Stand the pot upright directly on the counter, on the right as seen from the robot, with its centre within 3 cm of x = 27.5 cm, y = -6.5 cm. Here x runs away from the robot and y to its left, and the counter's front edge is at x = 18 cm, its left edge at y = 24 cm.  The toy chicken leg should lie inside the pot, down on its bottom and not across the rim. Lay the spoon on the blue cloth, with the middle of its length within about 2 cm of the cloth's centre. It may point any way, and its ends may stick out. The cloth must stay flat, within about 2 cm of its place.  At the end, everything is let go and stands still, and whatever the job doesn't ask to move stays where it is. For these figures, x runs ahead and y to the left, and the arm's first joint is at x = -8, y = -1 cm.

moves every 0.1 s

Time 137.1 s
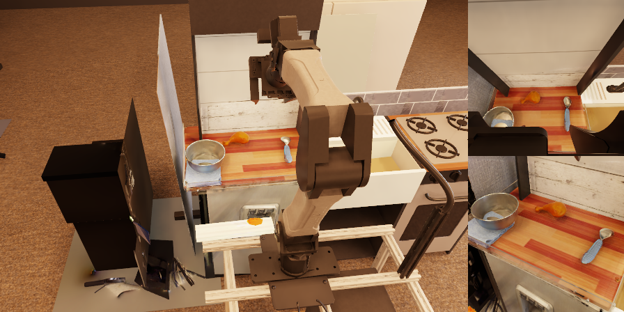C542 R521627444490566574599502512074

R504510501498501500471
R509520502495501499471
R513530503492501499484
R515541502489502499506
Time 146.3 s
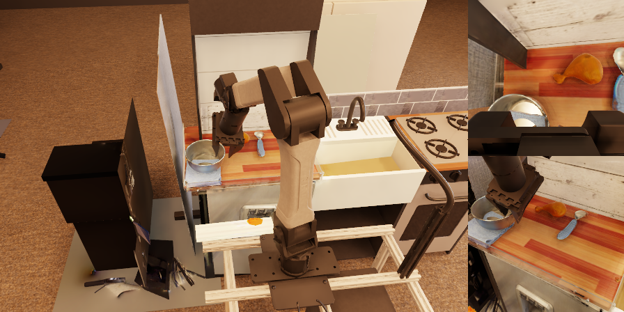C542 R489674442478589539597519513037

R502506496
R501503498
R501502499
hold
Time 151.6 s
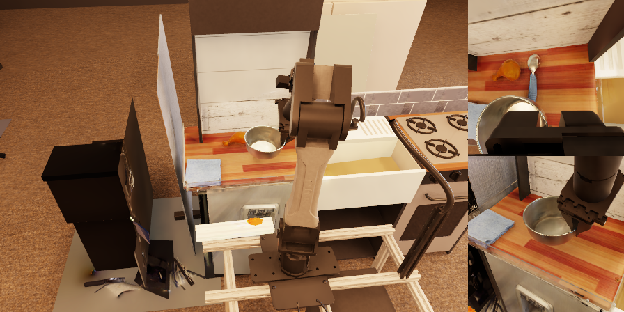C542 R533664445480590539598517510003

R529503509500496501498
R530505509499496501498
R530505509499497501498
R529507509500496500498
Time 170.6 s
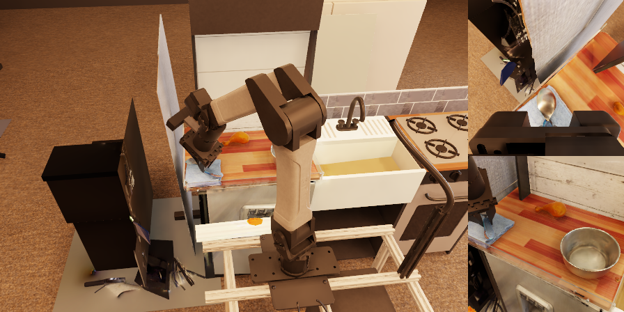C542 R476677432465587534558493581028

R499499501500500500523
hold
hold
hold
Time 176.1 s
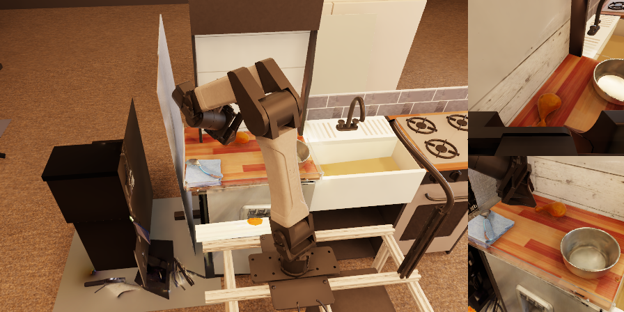C542 R494667459551557564570516430052

R502515515496498498500
R501515512496498498500
R500515511497498499500
R500518511497498499500
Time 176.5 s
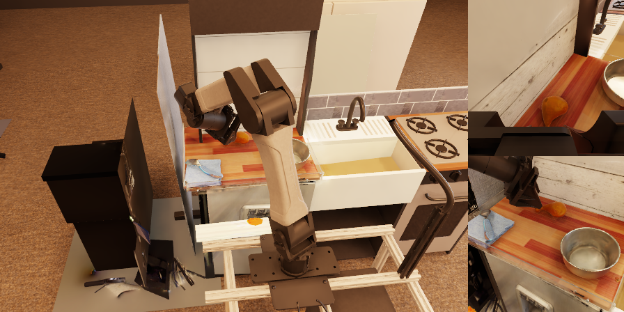C542 R494670463552556565570515431052

R502515506496498499500
R502515504496498499500
R501514503496499500500
R501517501496499499500
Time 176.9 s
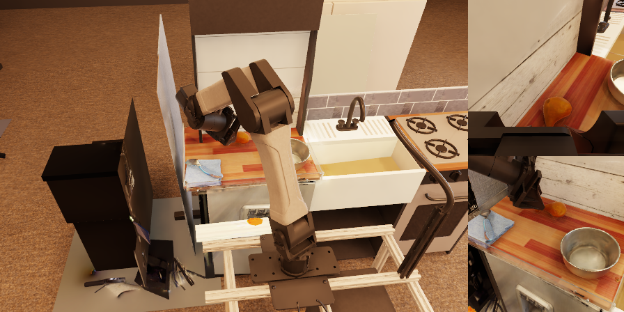C542 R494673465551556565571515431052

R502518501496499499500
R502517502497499500500
R503518500496499499500
R504518498495499498500
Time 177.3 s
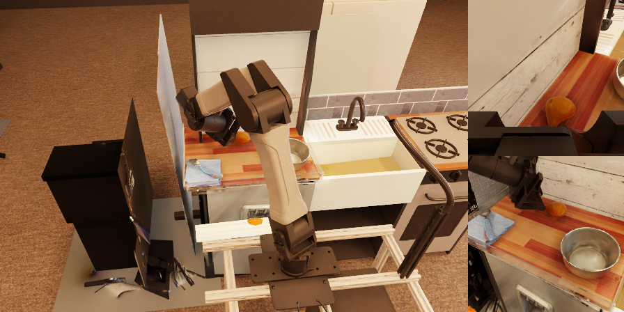C542 R493674466551556566571516431052

R504517496494499498500
R504514496495499499500
R504512497495499499500
R504512497495499499500
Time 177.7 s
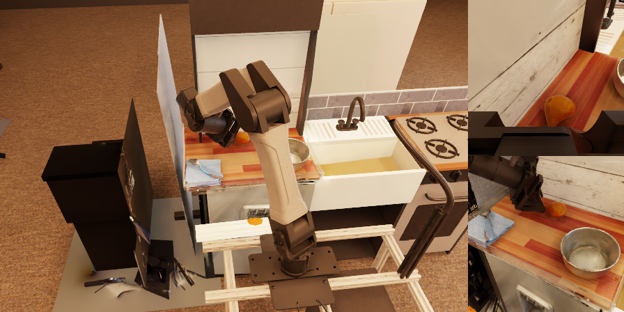C542 R493676466551556565571515431052

R504512497496499499500
R503510497496499499500
R502507497497499499500
R501505497
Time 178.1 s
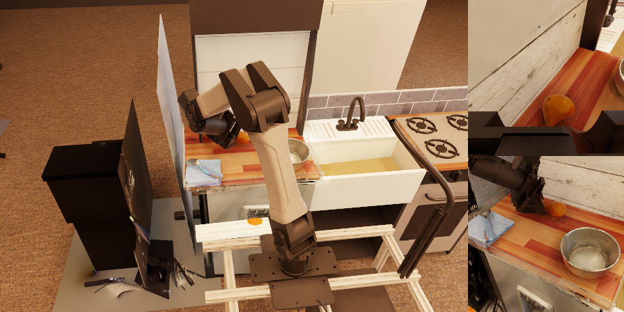C542 R494677466551558564571513431052

R502504497
R501503497
R501502498
hold
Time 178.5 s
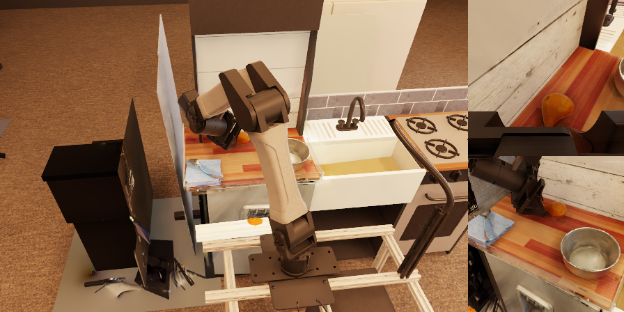C542 R494678466551558564572512431052

hold
hold
R501501499500500500474
R501501499500500500474
R501502499500500500488
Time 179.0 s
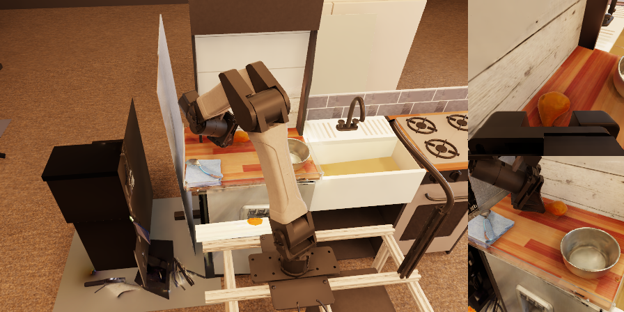C542 R494679465551558563572512431023

R500501500500500500508
R499500501500500500473
R499500501501500500474
R499500501501500500486
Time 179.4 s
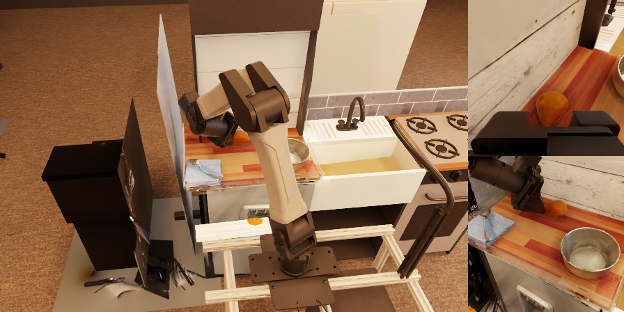C542 R495679465551558563572511431015

R499500501501500500486
R499500501500500500486
R500488500
R500476499
R501466496
R500457496504500503490
R500451497506500505490
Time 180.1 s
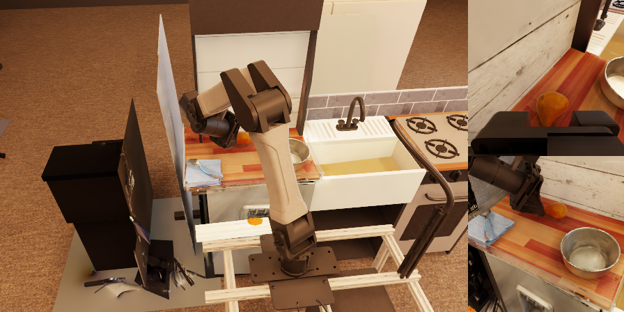C542 R497676461554559560572504431015

R502449495508500505490
R503458494507500505490
R504470492505500503490
R504479492503500502490
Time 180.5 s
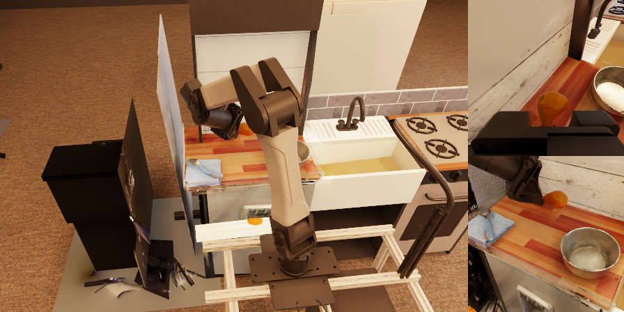C542 R498668460552559562572509431015

R504481492502500502490
R504479493503500502490
R503477494504500503490
R502478496504500503490
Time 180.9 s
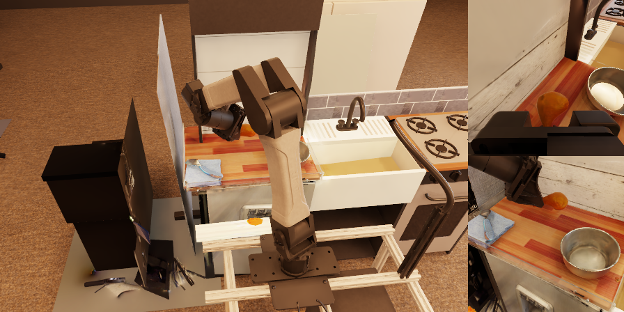C542 R500667458553559561572508431015

R501481497504500503490
R501483498504500503490
R500484499503500503490
R499482500504500503490
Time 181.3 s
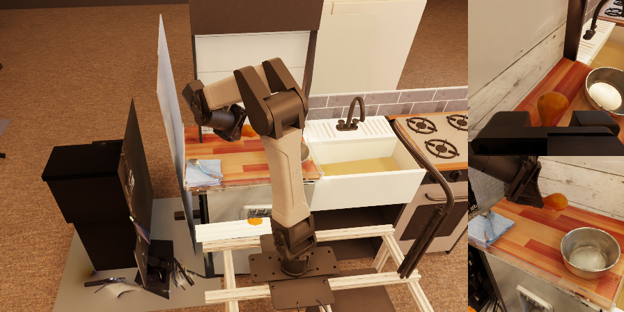C542 R500667457553559561572508431015

R499482501504500503490
R499484501504500502490
R500491500
R500497499
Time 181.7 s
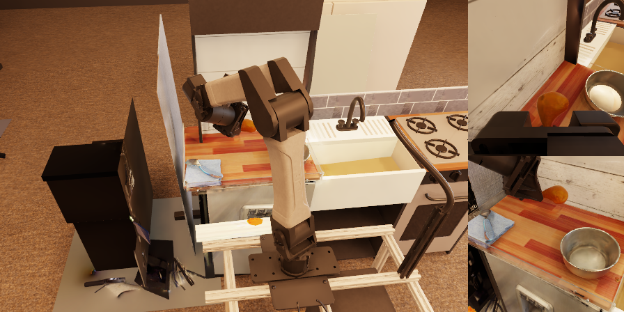C542 R500662457551558564572512431015

hold
hold
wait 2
R510499496497500503490
R521498491494500506490
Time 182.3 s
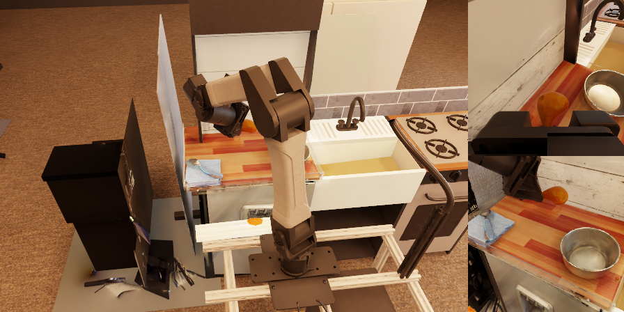C542 R501662456551559563571512431015

R528497488491500508490
R529497487490499509490
R526500486489498510490
R524502484488497510490
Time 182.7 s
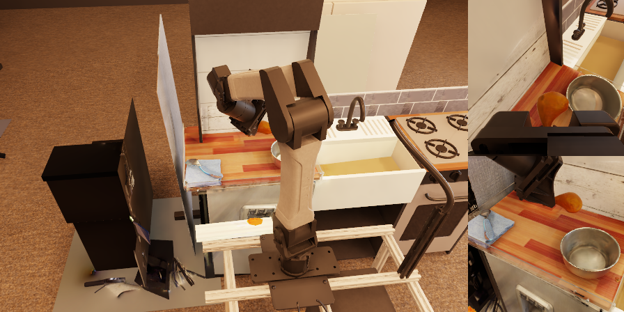C542 R513659452547568556568513428015

R523503484488496511490
R522503485488496511490
R522502485488495511490
R522502485489495511490
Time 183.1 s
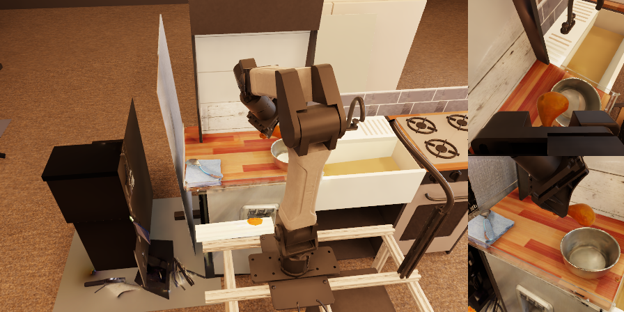C542 R523658448540578548566511426015

R522503484489495512490
R522504484489495512490
R519512487491495510490
R515519490493495509490
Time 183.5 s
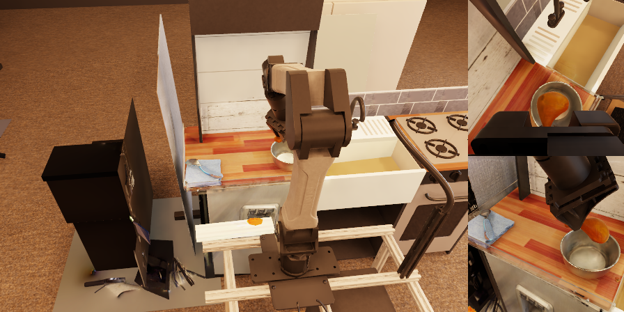C542 R533660443532586540565510424015

R507526493495495506490
R501526498497495504490
R498524500498496503490
R499518500498497502490
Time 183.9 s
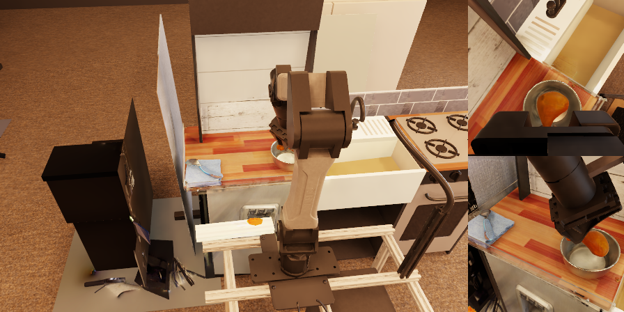C542 R534665442528587540567512426015

R500518500497498501490
R500519501497499501490
R500520501497499501490
R500522500496499501490
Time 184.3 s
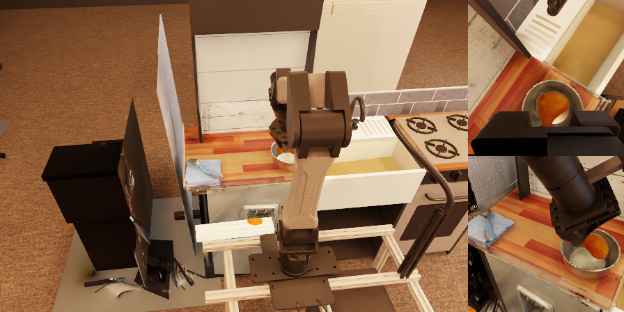C542 R534668443528587541567513427015

R500522499496499501490
R500521500496499501490
R500520499496499501490
R500517500497499501490
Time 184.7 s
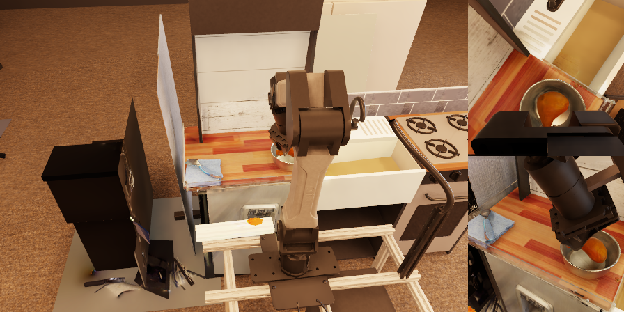C542 R534671443528587540567512427015

R500515499497499501490
R500513499497499501490
R500512499496499501490
R500512500497499501490
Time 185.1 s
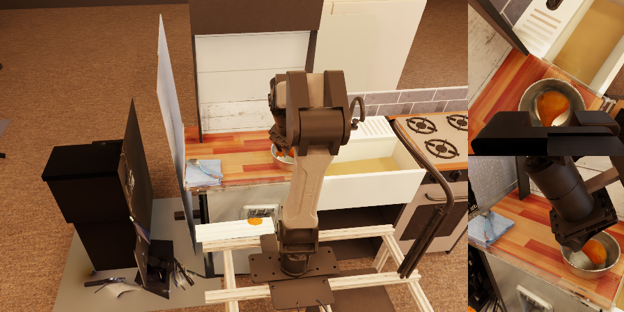C542 R534671442528587540567512427015

R500511500497499501490
R500509500
R500505500
R500503500
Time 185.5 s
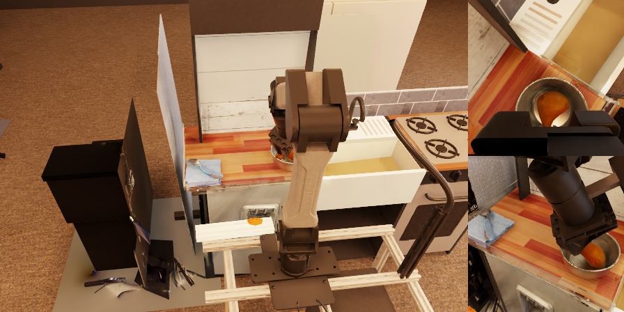C542 R534674442527589538568511427015

hold
hold
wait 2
R501500500500501500516
R501500500500501500516
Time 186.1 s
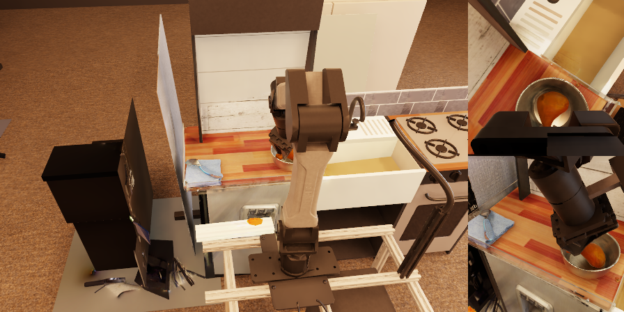C542 R534674442526589538568511427024

R500500500500500500515
hold
hold
hold
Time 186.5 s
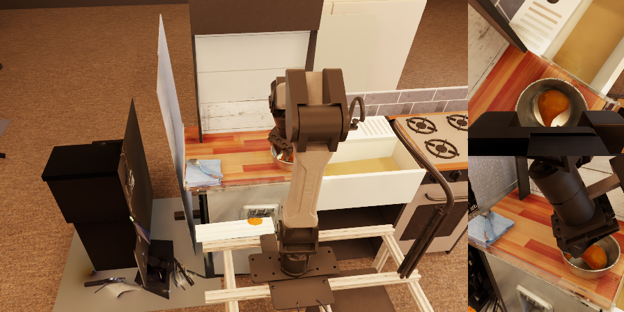C542 R534674442527589538568511427030

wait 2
R502488503
R504476505
R505464510
R506453520505500500500
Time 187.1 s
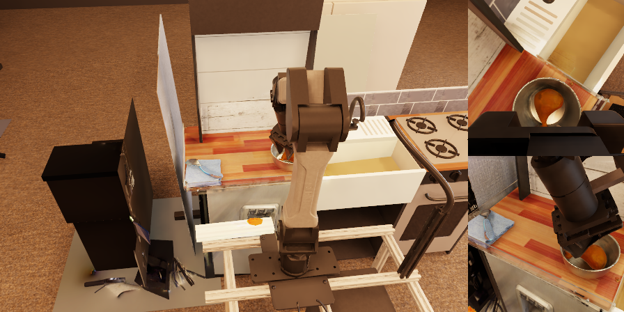C542 R535670441527590534567508426030

R505450520505500500500
R504451517505500500500
R503452514505499500500
R502452511505499500500
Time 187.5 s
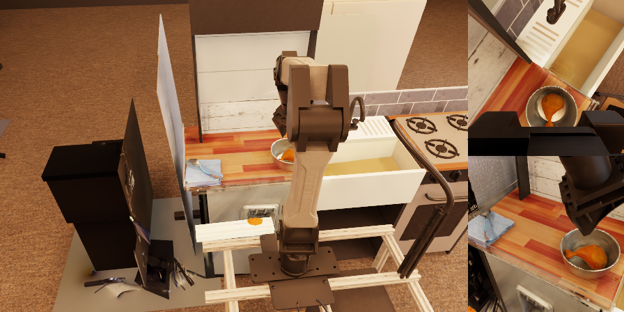C542 R536657444527590534567508426030

R501464509504500500500
R500475508505500500500
R500485505504500500500
R500488504
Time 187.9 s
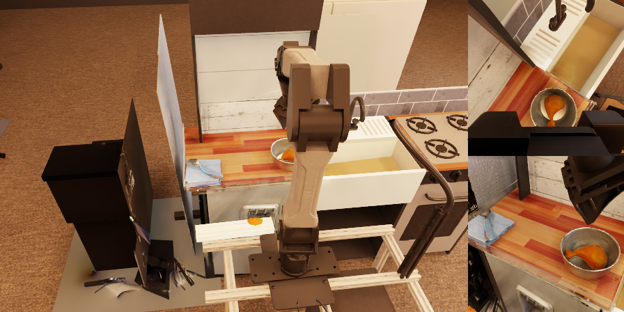C542 R537653446527589536567509427030

R500488504
R500488503
R500488503
R500490503
R500492502
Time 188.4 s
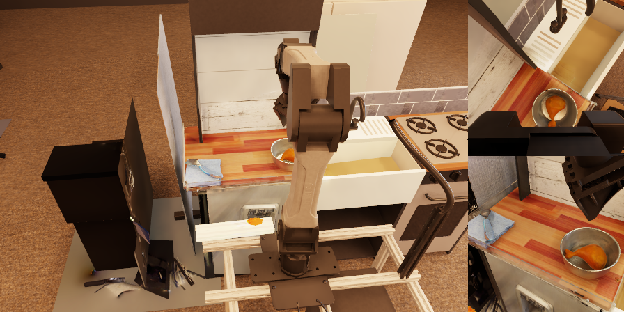C542 R537651447527589537567510427030

R500495501
R500496500
R500497500
R500498500
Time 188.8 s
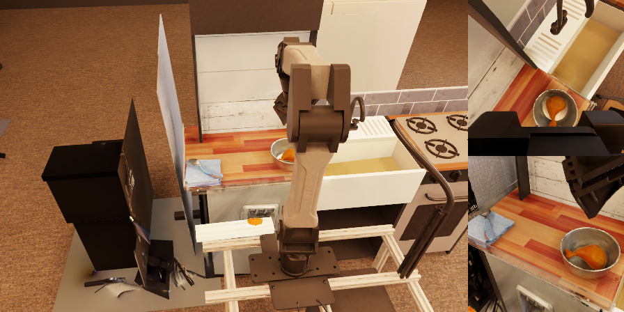C542 R537650447527589538567511427030

hold
hold
hold
hold
